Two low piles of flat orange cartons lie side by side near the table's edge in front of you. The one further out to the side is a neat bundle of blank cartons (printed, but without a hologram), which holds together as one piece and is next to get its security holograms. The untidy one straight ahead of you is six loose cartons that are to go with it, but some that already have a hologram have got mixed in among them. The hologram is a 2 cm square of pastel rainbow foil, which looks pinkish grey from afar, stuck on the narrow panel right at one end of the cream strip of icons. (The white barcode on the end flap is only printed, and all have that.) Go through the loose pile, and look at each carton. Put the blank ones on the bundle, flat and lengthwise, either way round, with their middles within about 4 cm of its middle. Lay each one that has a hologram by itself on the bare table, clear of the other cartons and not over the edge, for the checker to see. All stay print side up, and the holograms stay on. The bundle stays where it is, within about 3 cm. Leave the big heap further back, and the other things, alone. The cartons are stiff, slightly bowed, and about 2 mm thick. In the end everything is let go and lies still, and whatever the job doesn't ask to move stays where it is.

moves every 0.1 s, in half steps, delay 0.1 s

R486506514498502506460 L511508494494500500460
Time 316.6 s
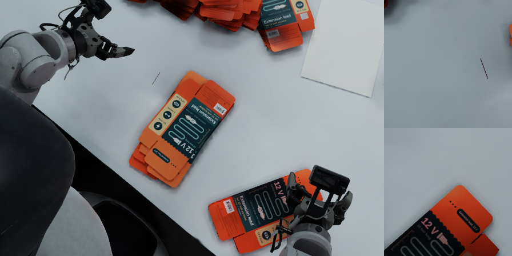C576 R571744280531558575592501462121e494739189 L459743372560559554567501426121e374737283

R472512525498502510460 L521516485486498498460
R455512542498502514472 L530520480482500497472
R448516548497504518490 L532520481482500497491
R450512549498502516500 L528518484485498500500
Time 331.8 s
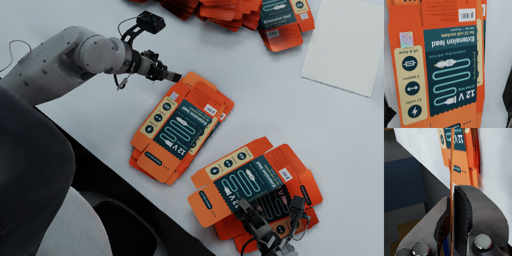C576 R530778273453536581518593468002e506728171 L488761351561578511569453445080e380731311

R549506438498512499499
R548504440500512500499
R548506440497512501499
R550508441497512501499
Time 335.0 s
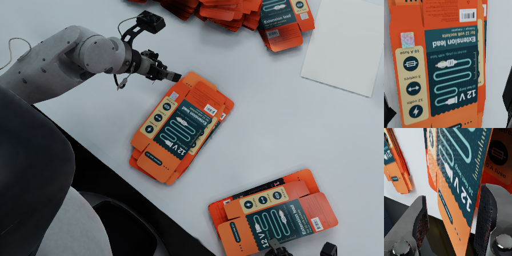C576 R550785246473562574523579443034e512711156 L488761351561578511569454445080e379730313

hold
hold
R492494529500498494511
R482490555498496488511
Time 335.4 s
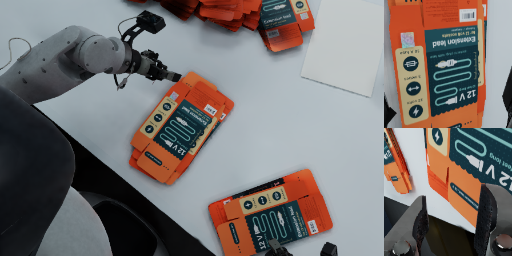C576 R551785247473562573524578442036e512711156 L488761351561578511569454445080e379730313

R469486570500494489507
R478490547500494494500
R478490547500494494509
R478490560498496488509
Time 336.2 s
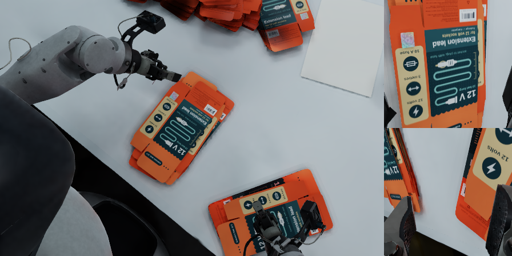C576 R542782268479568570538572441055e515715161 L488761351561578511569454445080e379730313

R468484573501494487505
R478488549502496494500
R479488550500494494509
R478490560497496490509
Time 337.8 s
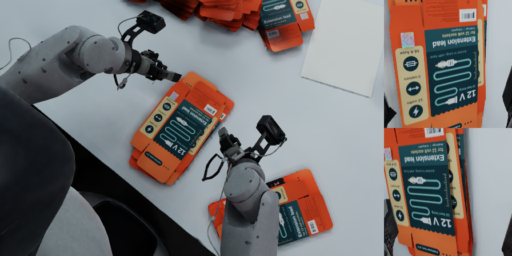C576 R526771310492576564562554443079e520728193 L488761351561578511569454445080e379730313

R466440583501492487500
R472448568500492489500e501502576
R485474537500496494500e493504543
R489488517
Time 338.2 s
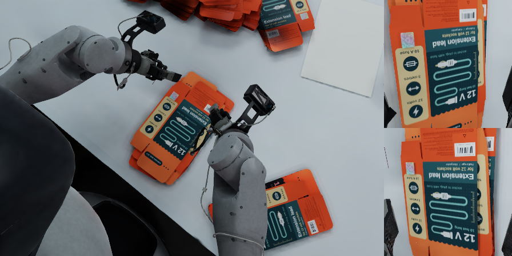C576 R521762322496578562568547444079e522728206 L488761351561578511569454445080e379730313

hold
hold
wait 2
R490522492491498496488 L486514492491504496495
R485540483482498492488 L474526485483510493495
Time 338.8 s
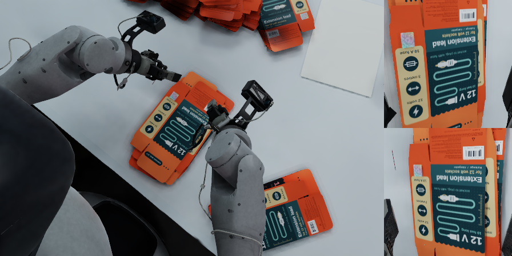C576 R520761324496578562569547445078e522728209 L488761351562578509568452445079e378730313

R479552478477496488475 L460542488476510495489
R477558477476494486481 L456544486474510494491
R480538485484496491489e487508516 L468532493484504498495
R482538486484496491479e482512518 L471530492484504498492
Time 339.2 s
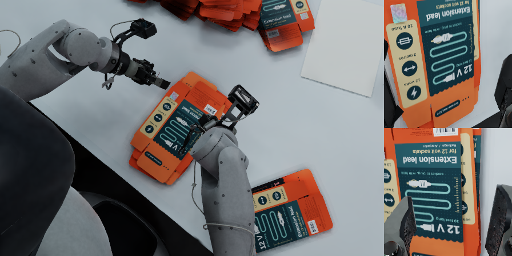C576 R516772320502587549574532441052e523727212 L481768347566575493561441447068e374731310

R476552479476496490481 L468532483479510493493
R479540483482496492489 L471530492486504498500
R483536489484496491480 L474526494486504497489
R482552480477496486481e484506528 L471526486482508492489
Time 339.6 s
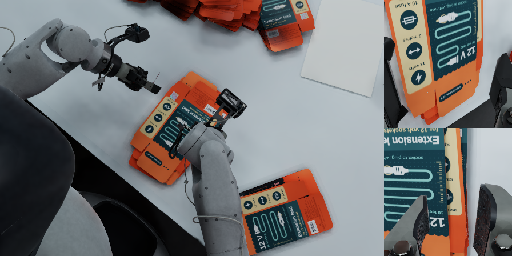C576 R512780316505592539577521439033e521728215 L477772345568572483557434451061e371731309

R481540483484496491489e481510520 L473526493487504499493e483492510
R476540490487496495483 L476524495487504499500e485490515
R480556485482496492485 L476526490484508496500
R480542490485496494494 L479524493489506500500
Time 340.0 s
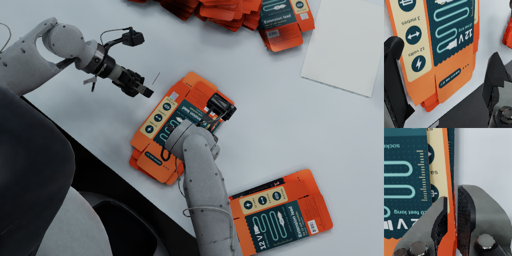C576 R510788313512595527579508439006e518729219 L473776343570566472551427455051e369730310

R488536502494500498500 L481518494490504498492
R492544510e456524506 L480518492487506495492
R488542504e454524503 L473528491484506496495e493490517
R484530502 L475526492484506496500e493488521
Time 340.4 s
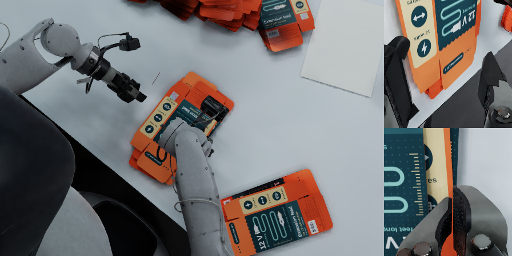C576 R508798313515596522580501440000e513731223 L468780340570561463547422460044e368729311

R488512508 L475526492487506499492
R487502510 L479524489487506499492
R484498513 L484524491488506497495
R481496514e473508513 L489524491490504498500e506492518
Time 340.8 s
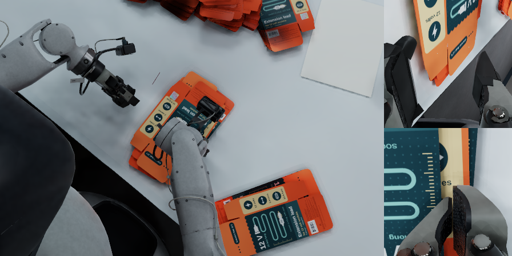C576 R505801313514597521580502440000e509733224 L464784339570555454543417466036e368728313

R479496515e469510513 L493522491492504499500e501490520
R474498515 L490524494496504500500
R479498515 L495522496
R481498516 L500520494
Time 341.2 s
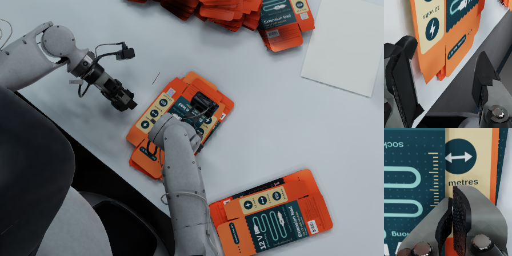C576 R501801317514597521580502440000e504734226 L462789337569551449541414469035e370726316

R487498510e477506510 L502514494
R490498509e474506506 L503510497e501492513
R486500507 L503510497e499490517
R485498509 L499514497
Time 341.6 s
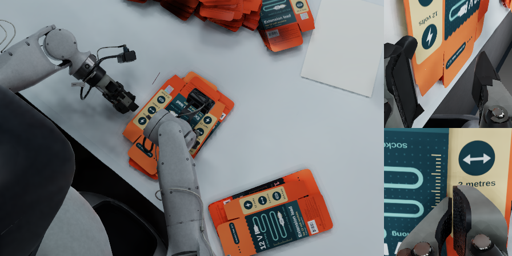C576 R498801319514597521580501440000e501735228 L463792336570550449540414470035e371726317

R491498507 L499510497
R499494502 L501508498
R503490499e486506497 L503510499
R507486499e484506496 L503512497
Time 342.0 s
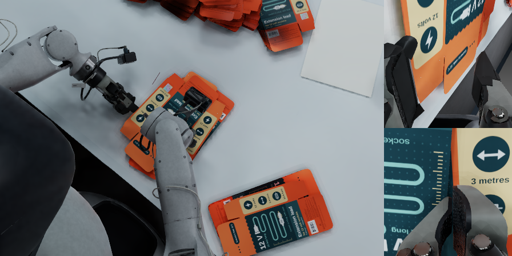C576 R496800319513597521580502440000e500735229 L462793336569551449541414470035e371726318

R497492501 L503506497
R497496501 L501502498e499494508
Le498494510
L498502499
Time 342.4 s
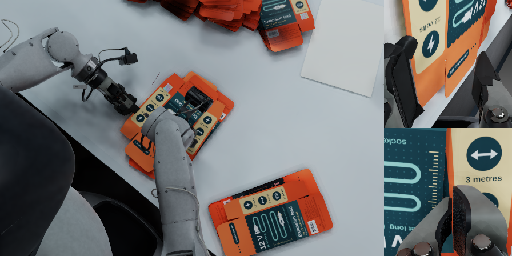C576 R497799319514597521580502440000e498736229 L463794336569551449541414470035e371726319

L498502499
hold
hold
hold
hold
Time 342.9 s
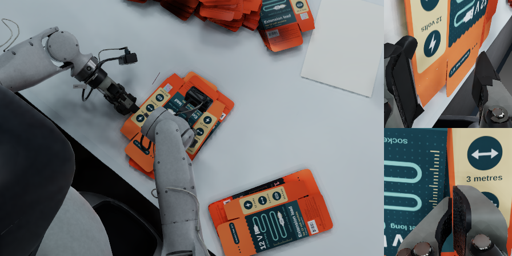C576 R497799319514597521580502440000e498736228 L463794336569551449541414470035e372725319

hold
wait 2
R489502489 L508506512498510499500
R479504478 L514510523498522499500
R481510483 L518510520500514500500
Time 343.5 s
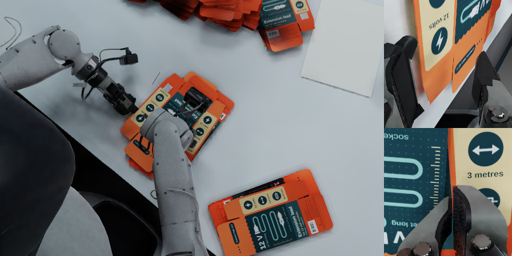C576 R496799318514597521579502439000e497736228 L462796337566550444539414468035e375725321

R492514494 L513512510
R497510501e472506499 L508512492
R496508500e468508500 L513502490
R489506500 L515498489e497494507
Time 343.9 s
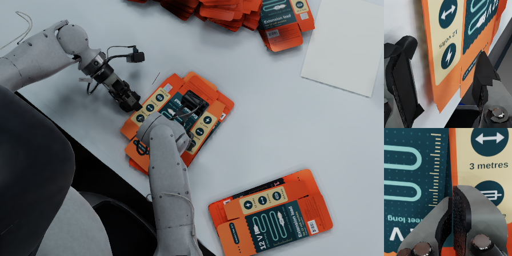C576 R495800317515597521580501440000e495737226 L464798339564550442538414467035e384724324

R494504500 L515498485e494494508
L510498487
L514494486
Re478504500 L508496492501500498489
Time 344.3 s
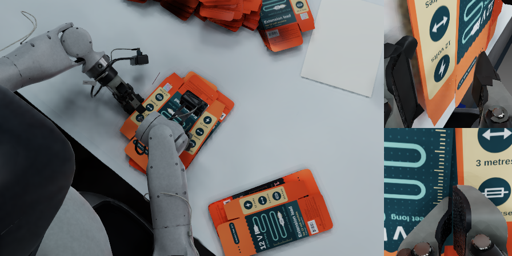C576 R494801317514597521580502440000e492738226 L467797336564551442538414467035e383723325

Re475504498 L499500497501502498489
R494502498 L494502504500502500481
L496502505499500502486
R504500500 L498500504498500499480
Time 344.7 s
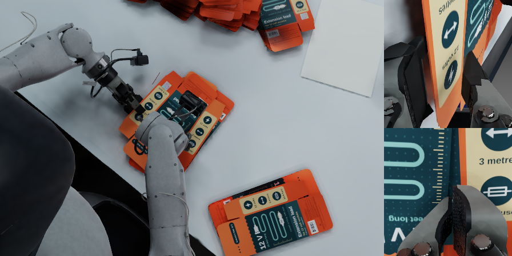C576 R493801317513597521580502440000e490738226 L467798336564551442537414466017e383723325

L497498503499500497487e500492511
R512474498503500499500e486504492 L497490501497500497491e495490513
R519450497506500502500e493506484 L496486500497502497492
R532434511520504510500 L501454498496502494492
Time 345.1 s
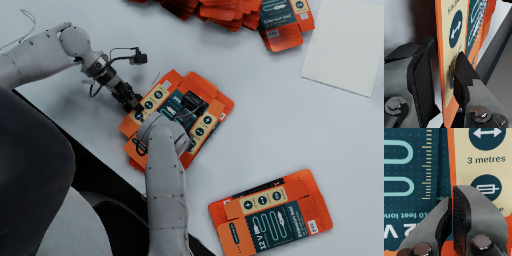C576 R495798316514597521580502440000e489739225 L467796337566548441535412468008e382722326

R553432519527506513500 L504426495492500492493
R557442515526506511500 L504424495493500491495
R550448514524506510500 L500436494495502491500
R528472505513504505500 L502462496495502496500
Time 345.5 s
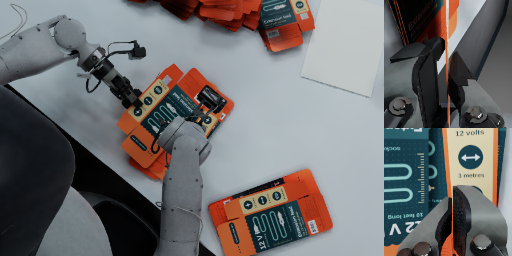C576 R502786320507593536578518440000e491739220 L468785336568542439531409472002e376720327

R515492500 L500486500
hold
hold
hold
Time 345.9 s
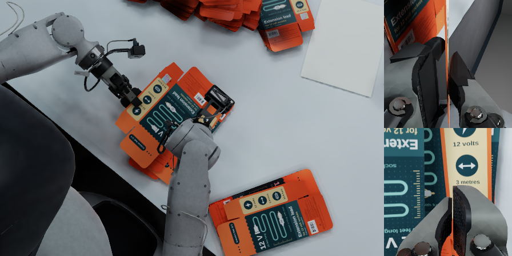C576 R505783320505591541576523439000e492740218 L467780336568540438530408474002e373720327

hold
R514478503507502503518 L496498516501484498499
R527458509514502508518 L490498530501468498499
R539446510518504508536 L477504534500462500499
R544442509518506508525 L481502531500462500499
R544440509520504510536e531494489 L481502531500464500499
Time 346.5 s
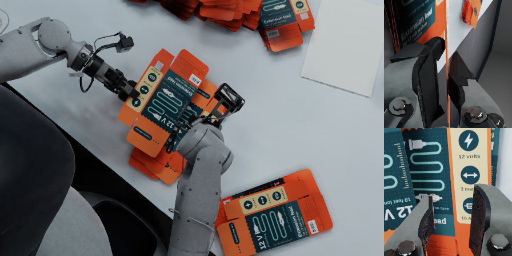C576 R510775322501587550574533441031e494740217 L466780342581539456534408481002e364720323

R543440511520504510525e535494488 L481502531500464500499
R548444509517506505532 L480502533500464500499
R539448510517504507521 L479500530498464499499
R524470505509502504511 L481502531498462499499
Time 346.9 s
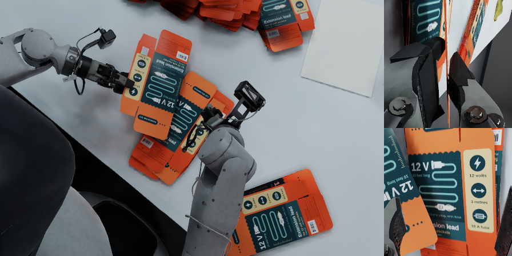C576 R518764324496579561569546445073e498739215 L463780350590539479538408491002e354719318

R513490501e523494492 L481502531500462500499
Re526494489 L482500529500464500499
R503498499 L481500531500464500499
L481500531500464500499
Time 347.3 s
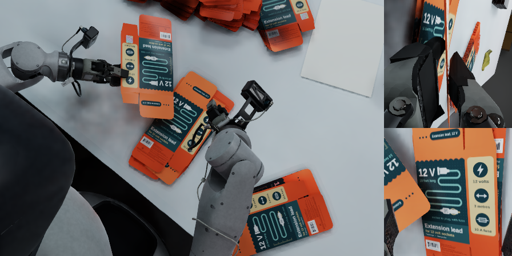C576 R520761324495578563568548445079e501738214 L460780357592539502539408500002e347718312

L483500530499462497499e489516452
Re521494491 L483500530499462497499e495520448
Re525492491 L483500532499462497499
R505502498 L483498532501464498499
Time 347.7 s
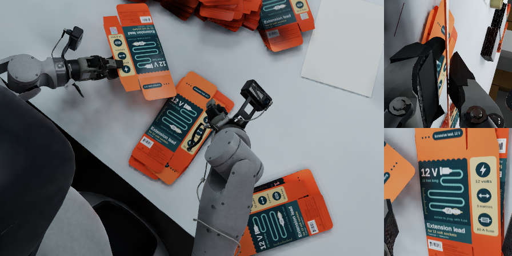C576 R520761325495578563568548445079e503738214 L456780366587538531536408512002e345721302

L483500532500464500499
L484500533498462499499
L484498533499462497499
Re523492490 L485504531501462498499
